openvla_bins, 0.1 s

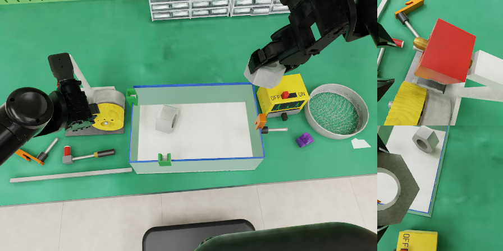R 201 -146 719, -33 35 88, 93 -7 37, 86. L -316 -15 775, -34 16 93, 88 -28 37, 43. Camera 862, 0 -42 -91

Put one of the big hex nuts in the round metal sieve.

137 125 125 127 128 129 107 120 133 130 131 125 122 105
